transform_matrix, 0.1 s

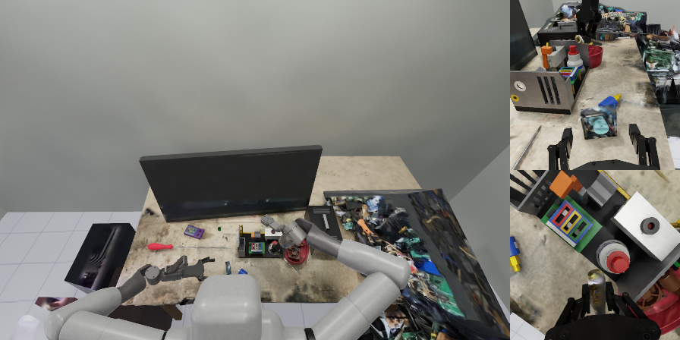R 393 -150 126, 20 22 -95, 70 -72 -2, 19. L 320 136 83, 17 -97 -15, -99 -17 1, 71. Camera -82 -40 1149, 70 -2 -72, -2 -100 1
right matrix: 0.689 0.697 0.200 0.393 0.661 -0.717 0.221 -0.150 0.298 -0.020 -0.954 0.126; gripper: 0.019
left matrix: 0.032 -0.986 0.166 0.320 -0.148 -0.169 -0.974 0.136 0.988 0.006 -0.151 0.083; gripper: 0.071

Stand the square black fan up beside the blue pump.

right matrix: 0.664 0.736 0.133 0.369 0.719 -0.677 0.158 -0.139 0.206 -0.009 -0.978 0.100; gripper: 0.000
left matrix: 0.031 -0.986 0.166 0.320 -0.148 -0.169 -0.974 0.136 0.989 0.005 -0.151 0.083; gripper: 0.072
